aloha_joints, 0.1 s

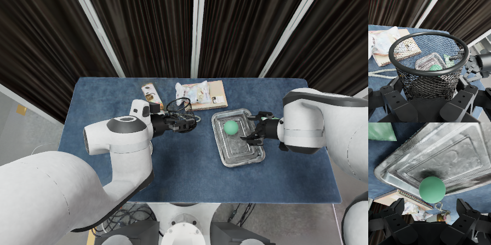R joints -19 12 7 -142 76 137 -8, 484 -245 88, 32 62 -72, -90 44 -2, 85. L joints 4 -5 -23 -149 -111 143 51, 469 10 204, 43 -72 -54, -45 -69 57, 82. Camera 187 -10 854, 38 2 -92, 2 -100 -2
[0.064, -0.094, -0.400, -2.600, -1.936, 2.496, 0.885, 0.97, -0.327, 0.205, 0.116, -2.484, 1.328, 2.397, -0.141, 1.00]

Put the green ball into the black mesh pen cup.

[0.068, -0.089, -0.394, -2.599, -1.959, 2.484, 0.917, 0.50, -0.322, 0.226, 0.116, -2.474, 1.327, 2.401, -0.135, 1.00]
